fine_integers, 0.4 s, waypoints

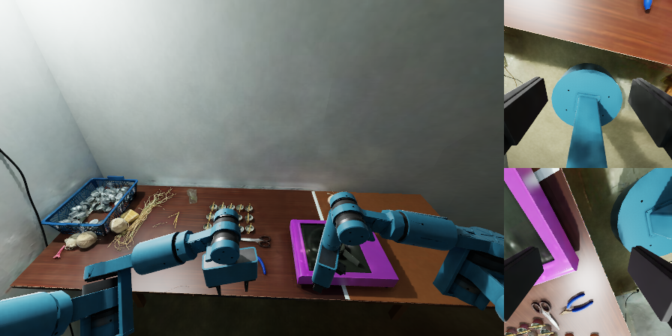R 419 -204 140, 1 0 -100, -91 41 -1, 72. L 397 59 111, 1 0 -100, 17 -99 0, 72. Base. Camera 53 0 776, 83 0 -56, 1 -100 0
41907,-20427,14010,-17039,26338,-104,7200,39692,5922,11125,31296,2700,148,7200,0,0,0

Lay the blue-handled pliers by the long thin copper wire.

41907,-20409,14024,-17014,26342,-110,7200,39694,5921,11204,31283,2549,240,7200,1601,-999,24
